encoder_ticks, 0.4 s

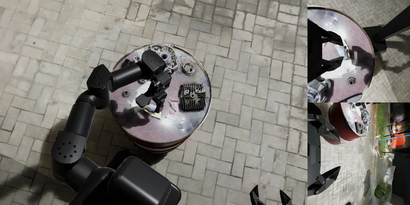R joints 7 -10 -45 -130 26 49 87, 379 -436 209, 75 33 -58, 40 -92 0, 95. L joints -64 28 -74 -53 -19 -79 -87, 395 182 59, -28 1 -96, 20 98 -5, 47. Camera 140 -14 1320, 21 16 -96, 59 -81 0
2127,1938,1537,570,2338,2608,3040,95,1319,2371,1209,1446,1834,1152,1054,47

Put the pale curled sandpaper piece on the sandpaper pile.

2127,1938,1537,570,2338,2608,3040,95,1330,2353,1225,1489,1735,1131,1143,7
